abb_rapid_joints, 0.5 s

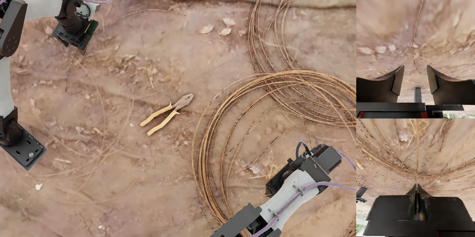R joints -10 118 86 -58 -9 -2, 348 -344 358, 3 15 -99, -13 -98 -15, 0. L joints 15 121 70 -33 1 3, 333 399 269, 10 0 -100, 21 -98 2, 60. Camera 68 -258 1570, 22 19 -96, 65 -76 0
T_ROB_R: MoveAbsJ [-9.7,117.5,85.9,-57.9,-8.8,-2.2], vmax, fine, tool0;
T_ROB_R: g_MoveTo 0.4;
T_ROB_L: MoveAbsJ [15.2,121.3,69.7,-32.9,1.3,3.1], vmax, fine, tool0;
T_ROB_L: g_MoveTo 59.7;

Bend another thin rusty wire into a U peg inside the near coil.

T_ROB_R: MoveAbsJ [-19.2,136.2,99.2,-56.6,-9.4,-15.8], vmax, fine, tool0;
T_ROB_R: g_MoveTo 0.0;
T_ROB_L: MoveAbsJ [16.0,123.4,72.1,-29.9,1.2,5.4], vmax, fine, tool0;
T_ROB_L: g_MoveTo 60.3;
